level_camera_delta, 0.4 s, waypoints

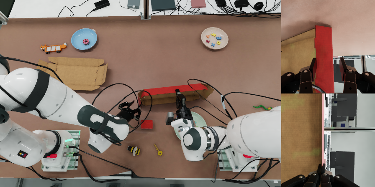R 191 773 278, -12 16 98, -1 -99 16, 4. L -43 848 225, 48 53 70, -83 2 55, 46. Camera 938, -2 94 33, 100 2 0

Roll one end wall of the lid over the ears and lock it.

R497505499499499499496 L501500498499500499501
